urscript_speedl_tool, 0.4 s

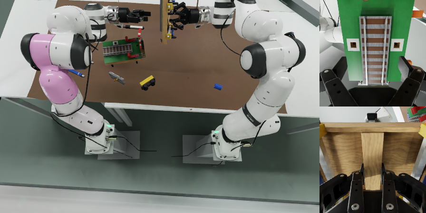R 52 761 739, -99 -7 -13, 1 87 -50, 29. L -46 761 744, 99 -7 -11, 13 49 86, 87. Camera 1042, 1 95 30, 100 -1 0

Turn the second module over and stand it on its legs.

speedl(in_tool([0.000, 0.000, 0.000, 0.00, 0.00, 0.00]), a=5) # right
rq_move(255) # right
speedl(in_tool([0.001, 0.000, 0.067, 0.00, 0.00, 0.00]), a=5) # left
rq_move(2) # left
